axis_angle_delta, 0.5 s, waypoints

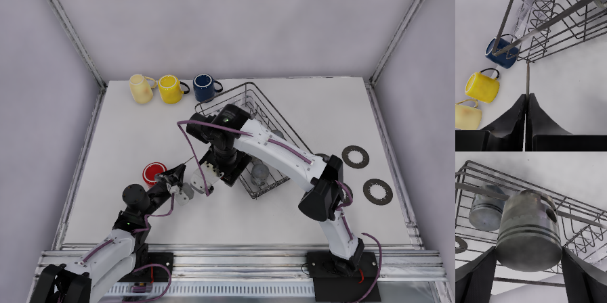R 253 21 199, 6 6 -100, 56 82 8, 59. L 263 172 148, 75 -67 -4, -48 -49 -73, 2. Camera -156 7 954, 51 3 -86, 0 -100 -3

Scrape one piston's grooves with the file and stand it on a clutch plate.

right position: 1.4 -4.9 -0.1; rotation: -0.78 0.57 0.25 3.3; gripper: 1.8
left position: 1.4 -5.8 4.7; rotation: 0.27 -0.82 -0.50 23.4; gripper: 0.0
